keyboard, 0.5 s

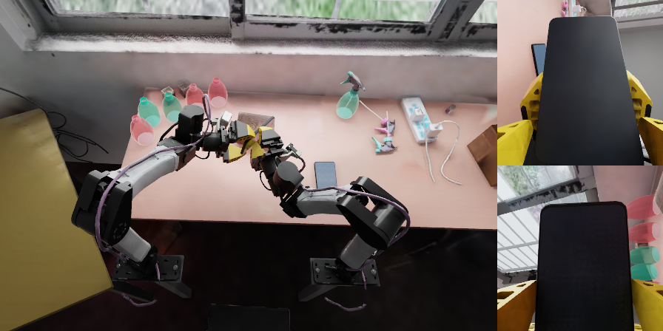R 44 710 518, -35 -11 93, -23 97 3, 79. L 6 701 489, 96 24 11, 25 -97 -3, 94. Camera 943, 2 86 51, 100 -2 0

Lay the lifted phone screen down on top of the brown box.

R> f1 x41 L> x53
